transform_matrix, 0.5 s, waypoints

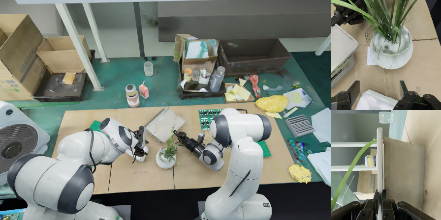R 488 -105 92, 71 70 -7, -5 -4 -100, 7. L 366 78 133, -4 -50 -86, -100 7 0, 70. Camera -84 -9 1210, 56 -3 -83, -5 -100 0
right matrix: 0.704 -0.052 0.708 0.488 -0.710 -0.045 0.703 -0.105 -0.005 -0.998 -0.069 0.092; gripper: 0.007
left matrix: -0.062 -0.997 -0.036 0.366 -0.861 0.072 -0.503 0.078 0.504 0.000 -0.864 0.133; gripper: 0.070

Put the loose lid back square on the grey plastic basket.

right matrix: 0.714 -0.033 0.700 0.488 -0.700 -0.037 0.713 -0.100 0.002 -0.999 -0.050 0.090; gripper: 0.000
left matrix: -0.065 -0.997 -0.035 0.366 -0.862 0.074 -0.502 0.078 0.503 -0.002 -0.864 0.133
